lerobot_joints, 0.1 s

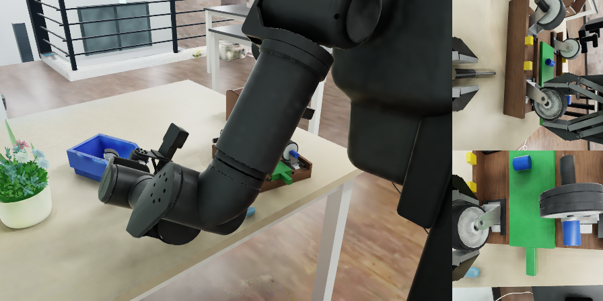R joints -77 -15 96 -106 78 -65 33, 279 67 83, 5 27 -96, -98 19 0, 56. L joints -4 35 -15 -79 4 -14 -80, 340 174 21, -8 -86 -50, -100 8 0, 29. Camera -322 627 551, 69 -54 -47, -62 -79 0
{"right_j1.pos": -76.9, "right_j2.pos": -15.4, "right_j3.pos": 95.7, "right_j4.pos": -106.2, "right_j5.pos": 77.7, "right_j6.pos": -65.0, "right_j7.pos": 32.8, "right_grip.pos": 53, "left_j1.pos": -4.5, "left_j2.pos": 34.9, "left_j3.pos": -15.4, "left_j4.pos": -79.2, "left_j5.pos": 4.1, "left_j6.pos": -14.2, "left_j7.pos": -79.7, "left_grip.pos": 27}

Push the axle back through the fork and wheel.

{"right_j1.pos": -76.6, "right_j2.pos": -15.7, "right_j3.pos": 95.9, "right_j4.pos": -105.6, "right_j5.pos": 79.3, "right_j6.pos": -64.9, "right_j7.pos": 31.3, "right_grip.pos": 14, "left_j1.pos": -4.6, "left_j2.pos": 34.9, "left_j3.pos": -15.5, "left_j4.pos": -79.2, "left_j5.pos": 3.9, "left_j6.pos": -14.2, "left_j7.pos": -79.6, "left_grip.pos": 28}
